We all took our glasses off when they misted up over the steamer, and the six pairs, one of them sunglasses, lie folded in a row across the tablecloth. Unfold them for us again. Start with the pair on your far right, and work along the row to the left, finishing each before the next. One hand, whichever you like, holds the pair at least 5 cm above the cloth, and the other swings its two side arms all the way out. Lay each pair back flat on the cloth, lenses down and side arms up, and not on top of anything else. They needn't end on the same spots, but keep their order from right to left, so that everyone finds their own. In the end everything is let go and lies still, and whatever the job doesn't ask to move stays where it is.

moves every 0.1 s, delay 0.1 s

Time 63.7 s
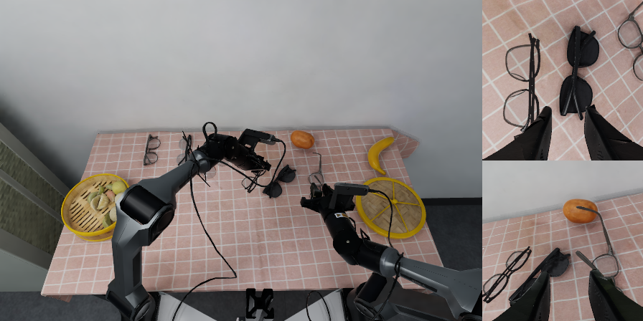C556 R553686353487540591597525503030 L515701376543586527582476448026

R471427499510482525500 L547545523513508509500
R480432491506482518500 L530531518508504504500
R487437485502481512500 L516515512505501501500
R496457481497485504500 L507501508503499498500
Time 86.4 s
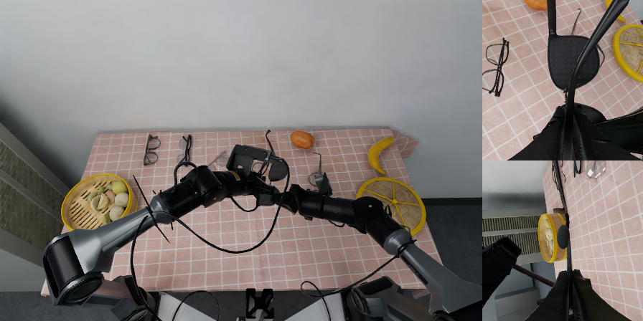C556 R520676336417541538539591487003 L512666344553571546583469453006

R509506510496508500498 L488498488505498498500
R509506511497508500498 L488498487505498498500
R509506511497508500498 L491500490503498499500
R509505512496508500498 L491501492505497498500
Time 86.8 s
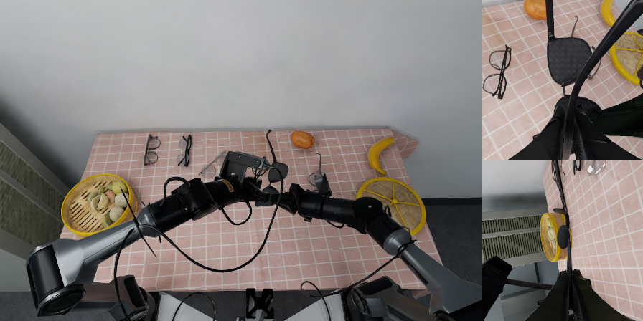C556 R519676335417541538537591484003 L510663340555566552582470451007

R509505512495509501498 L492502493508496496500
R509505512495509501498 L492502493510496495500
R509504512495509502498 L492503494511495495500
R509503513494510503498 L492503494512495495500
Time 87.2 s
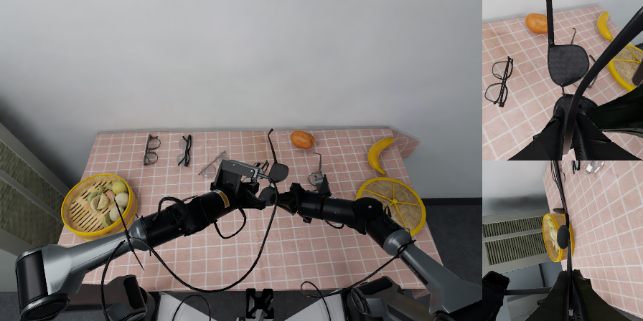C556 R519676335417540538535591479003 L508662338557557559582471450007

R509503513495510503498 L492503495510495495500
R509503513496509501498 L493504498506496497500
R509503513497508500498 L495505500502497499500
R509503512498507499498 L496505501
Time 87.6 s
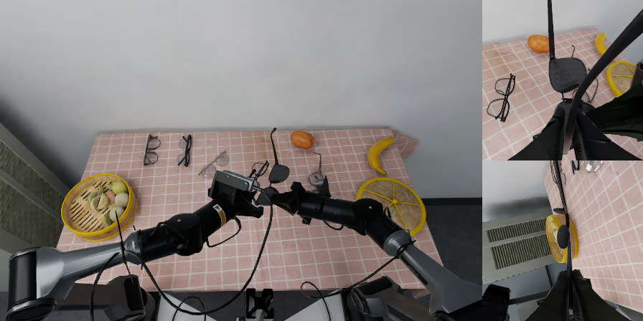C556 R519676336416539539531592474003 L507661336558546567581473449007

R509503512499506499498 L496506500
R508503512499506499498 L496506500
R508503512500506499498 L496506500
R509503512500506499498 L496506500
R509503512500506499498 L496506500
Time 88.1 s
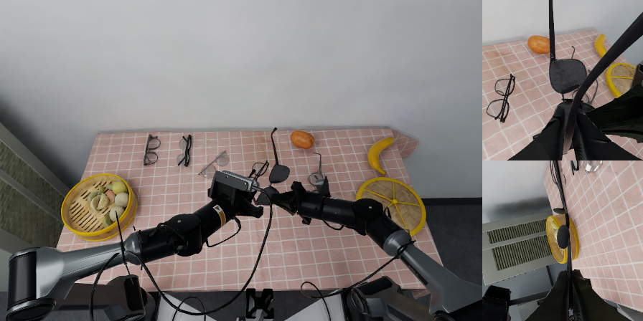C556 R519676336417539539531591474003 L507661336558546567581472449007

R509503512499506499498 L496506500
R509503512499506498498 L496506501
R509503513499507499498 L497505500
R509503513499507499498 L498504500
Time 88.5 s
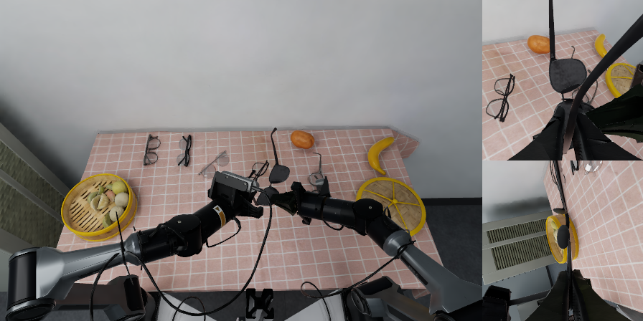C556 R519676336417539539531591474003 L507661336558546567581472449007

R509502513499506499498 L498503500
R508502512499506499498 L498504500
R508502512499506499498 L498504500
R509502513499507499498 L498503500
R509502513499507499498 L498503500
R509502513499506499498 L498503500
R508502512499506499498 L498503501
R508502512499506499498 L498504501
R509502513499507499498 L498503500
R509502513499507499498 L498503500
R508502513499506499498 L498503501
R508502512499506499498 L498503501
R508502512499506499498 L498503501
R509502513499507499524 L498503500500500501495
R508502513499506499524 L498503500500500501495
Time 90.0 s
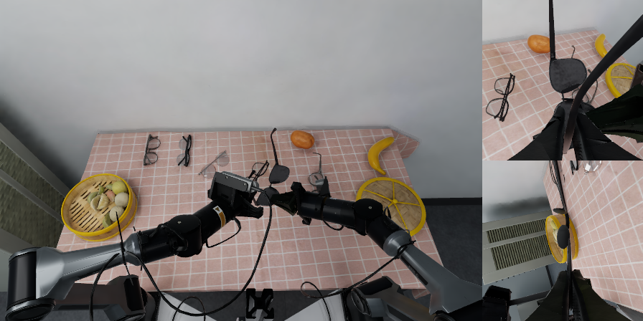C556 R519676336417539539531591474006 L507662336557546567582472450006

R508502512499506499516 L499502500500500500495
R506501509499504500500 L501498500501500500495
R505502508499504500500 L502497501501501500495
R505502507499504499500 L502496501501501500507
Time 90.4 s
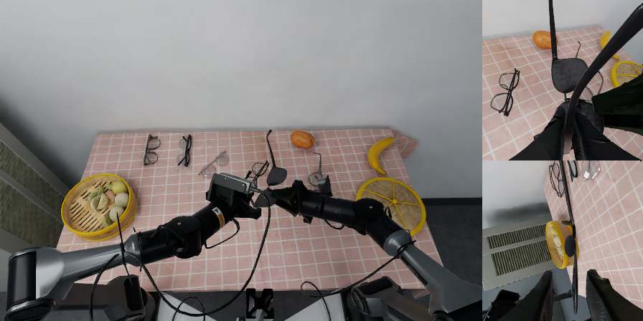C556 R521676337418540541531591473026 L505664336556548568583472452006

R504502507499503499500 L502496501
R513498502499503499500 L502496501
R522493497499503499500 L502496501
R528490491 L502496501
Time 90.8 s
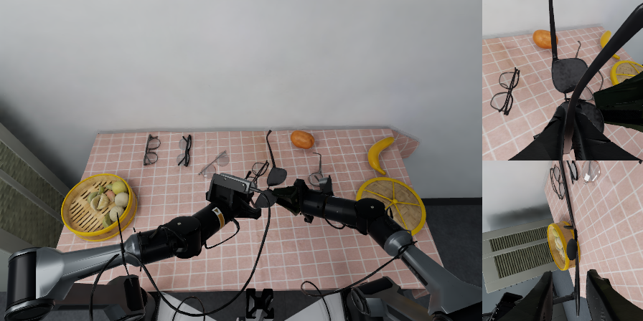C556 R522675338419539543529591472026 L505664336556548568583471452006

R529490487 L502496501
R537494503505508491500 L502496501
R546498521511515483500 L502496501
R556495533516521477500 L502496501
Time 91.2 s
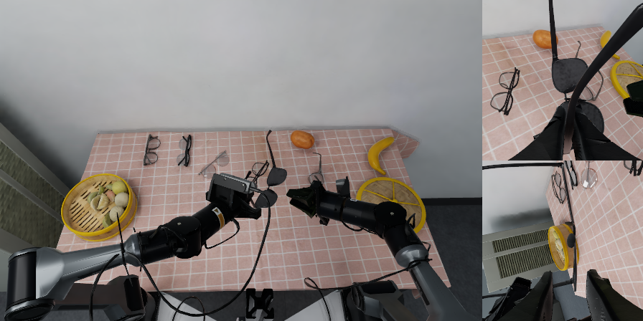C556 R532672335421541546532591474026 L505664336556548568583471452006

R563491538518525475500 L502496501
R567484536519526475500 L519501517502496505500
R569479533519526476500 L536506533503491510500
R570472527519526476500 L546516544504487513500
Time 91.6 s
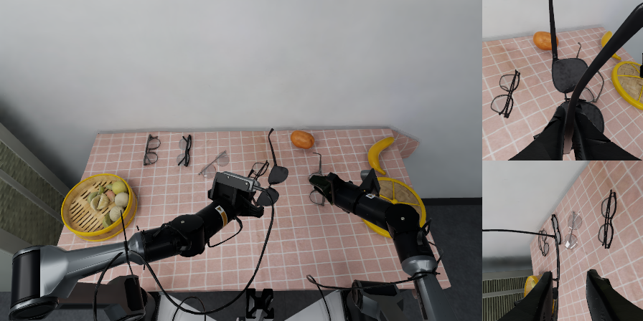C556 R549668346445546570550585483026 L508663338553549569585474453006

R570466522519526476500 L547525547505486515500
R569460515519525476500 L545533544506485514500
R568456510520525476500 L543538542506485514500
R548468506514518484500 L537545538506486513500
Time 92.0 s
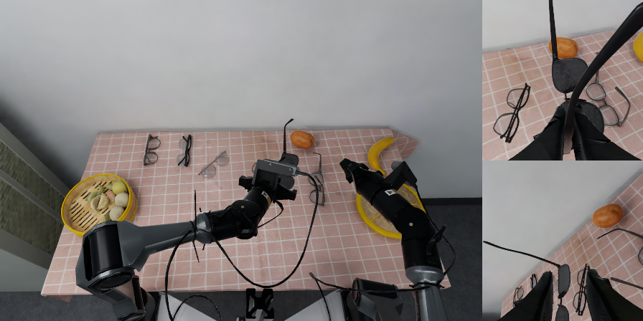C556 R569658352476539589566574486026 L524673353534553578593491465006

R529481504508511490500 L534549535507487512500
R515491503504506495500 L527556529507488510500
R511494502502505497500 L523559524507489509500
R511495502502505498500 L514556515506492506500
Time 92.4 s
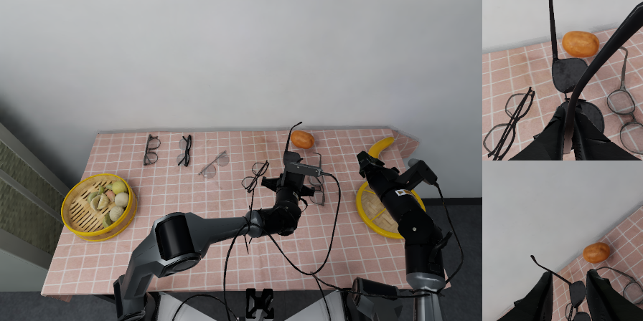C556 R576653353488532594572568486026 L535691364515552584597506479006

R510495502502504499500 L508552509504495503500
R509494502503504499500 L503539504503498501500
R508494502503503499500 L502529502
R508494502502503499500 L501516501
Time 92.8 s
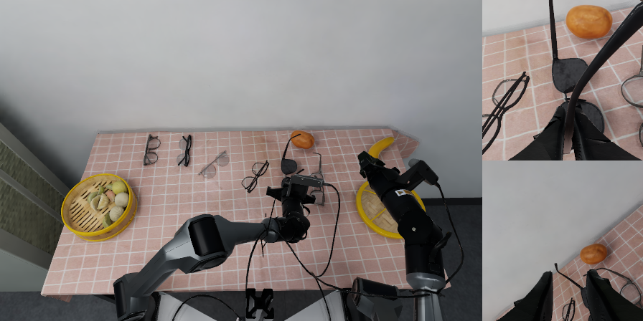C556 R577653353489533594572567485026 L537708367508550586598511484006

R508495502502503499500 L501509500
R507495502502503500500 L501506500
R507495502502503500500 L500504500
R507496502502503500500 L500504499
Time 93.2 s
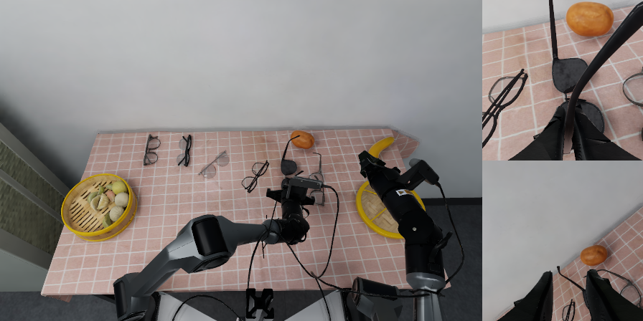C556 R577653353489532594572567486026 L537710367508549587598510485006

R507496502502503499500 L500504499
R507496502501503499500 L501504499
R507496502501503499500 L501504499
R507496502501504500500 L501504499
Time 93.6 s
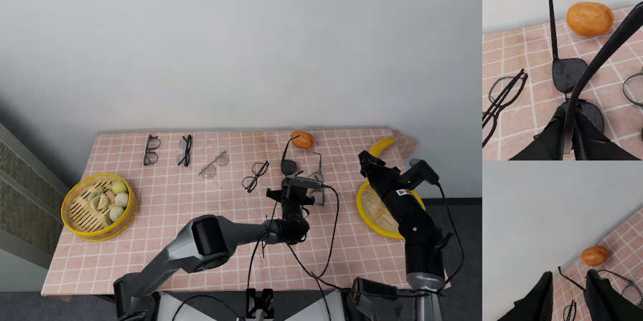C556 R577652353489532594572568486026 L537710367508549587598510485006

R508496502502504499500 L501504499
R508496502502503499500 L501504499
R509495502502503498500 L500504500
R508495502502503499500 L500503500
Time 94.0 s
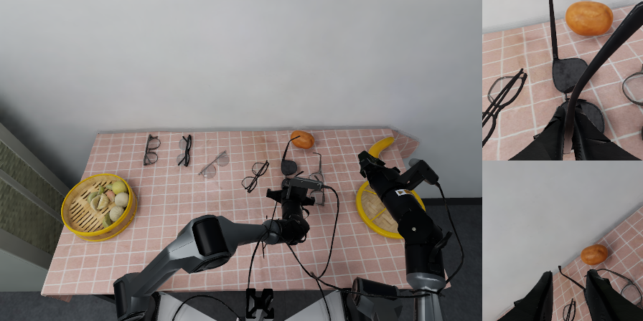C556 R577652353489532594572567486026 L538711367509549587598511484006

R507496502502503500500
R507497502502503500500
R507497502501503500500
R507497501501503500500
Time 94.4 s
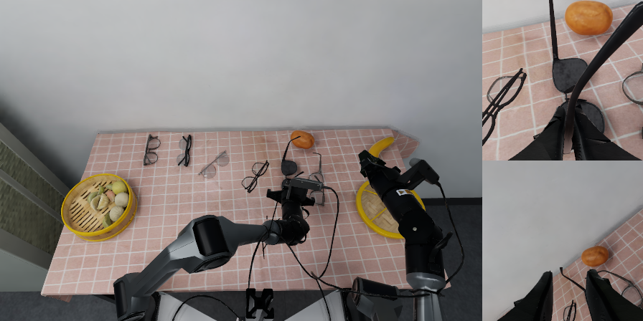C556 R577652353489531594573567486026 L538711367509549587598511484006

R507498501501504500500
R507498501501503500500
R508497502501504499500
R508497502501503498500
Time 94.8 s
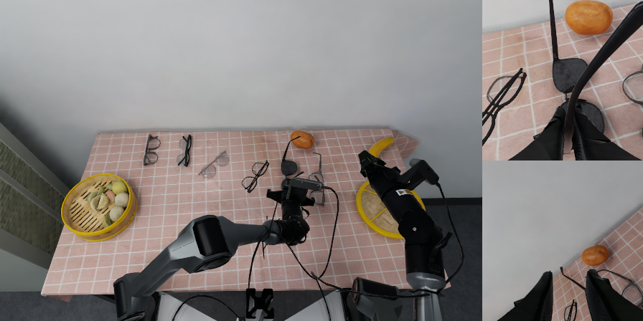C556 R577652353489532594572568486026 L538711367509549587598511484006

R508496502502503500500
R508496502502503498500
R507496502502503499500
R507497501501503500500
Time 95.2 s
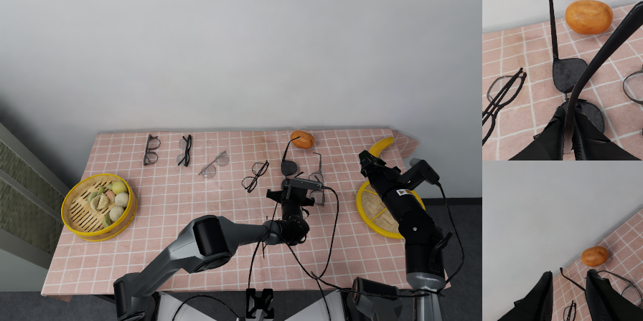C556 R577652353489531594572568486026 L538711367509549587598511484006

R507497502501504500500
R507497502501503499500 L500500500500500500525
R507497502501503499500 L500500500500500500525
R508496502502503498500 L500500500500500500514
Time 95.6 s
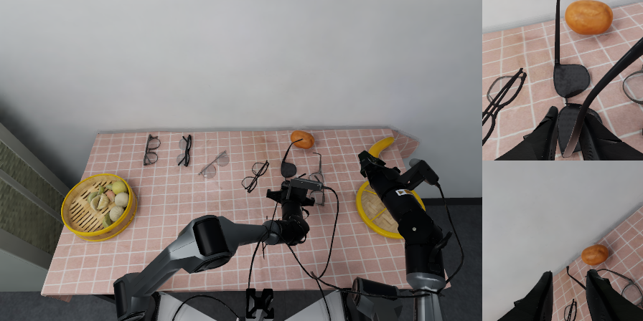C556 R577652353489532594572568485026 L538711367509549587598511484023

R507496502502503499500
R507496502502503499500
R507496502502503499500
R508496502502503499500 L498488481
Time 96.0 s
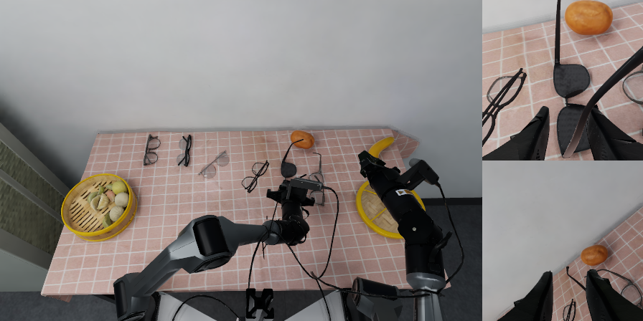C556 R577652353489532594572568486026 L538711367509549587598511484030

R508496502502504499500 L496475462
R489499515493496502500 L480468463495497502500
R471503528484489505500 L464464474489495504500
R458510536477486504500 L445472492482494507500
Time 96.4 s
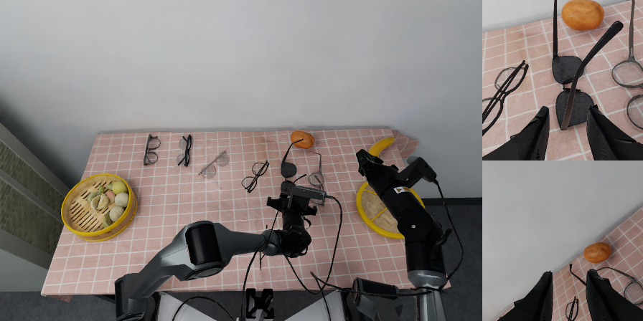C556 R574652355484535592572568486026 L536705357509551585598512482030

R453519538473486502500 L432482503477494509500
R454528537472491499500 L427488504474496506500
R456533536472495496500 L430490499472500502500
R459540534474499492500 L436485490472505495500
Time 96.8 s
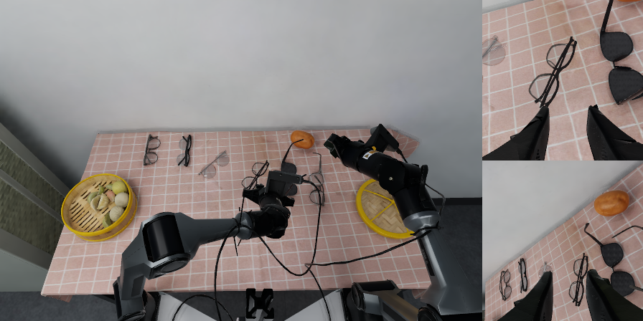C556 R556659366468561572573564478026 L514698357499571571598516486030

R462542533477501489500 L441480484474509489500
R464546530481504487500 L450471480481512481500
R465548528483505486500 L459464479487514476500
R466549526487507484500 L466454482498513472500
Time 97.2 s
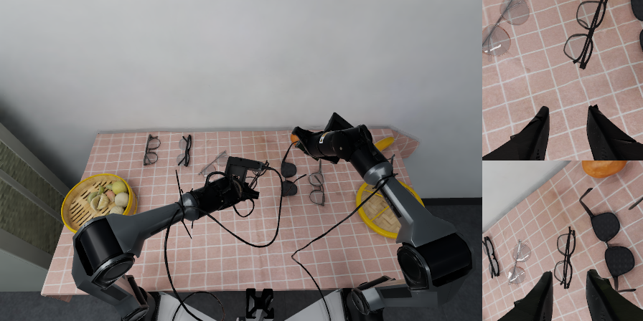C556 R541673375476582551581546464026 L493691352511587548597500477030

R466551524489507483500 L471446485507512469500
R467552521493508482500 L473440489517509470500
R467553518495508482500 L473438493524506473500
R467553515499508481500 L471438496529500477500
